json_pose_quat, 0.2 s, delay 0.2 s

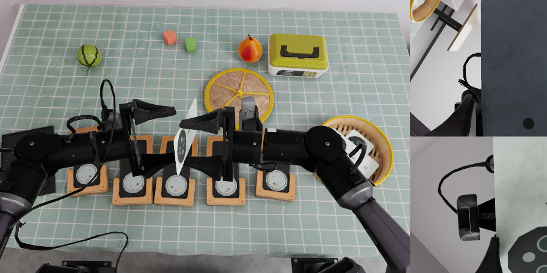R 227 19 351, 13 98 -13, -56 -4 -83, 73. L 247 55 343, 23 -97 -11, 54 3 84, 94. Camera 9 -4 872, 40 -1 -91, -1 -100 1
{"right": {"position": [0.227, 0.019, 0.351], "rotation": [0.641, -0.705, 0.264, 0.145], "gripper": 0.073}, "left": {"position": [0.247, 0.055, 0.343], "rotation": [0.657, 0.689, 0.287, -0.110], "gripper": 0.094}}

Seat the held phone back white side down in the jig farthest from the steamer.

{"right": {"gripper": 0.062}, "left": {"position": [0.258, 0.041, 0.333], "rotation": [0.657, 0.684, 0.298, -0.108]}}
